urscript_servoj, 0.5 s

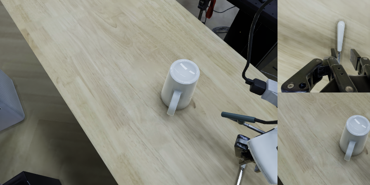R joints 29 42 -9 -115 16 157 -14, 555 182 43, 0 0 -100, -35 94 0, 31. Camera 791 70 535, -30 -34 -89, -75 66 0
servoj([0.5001, 0.7412, -0.1619, -2.0111, 0.2760, 2.7427, -0.2357])
rq_move(165)

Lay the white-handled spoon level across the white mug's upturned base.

servoj([0.4831, 0.7991, -0.1460, -1.9806, 0.2796, 2.7710, -0.2410])
rq_move(162)
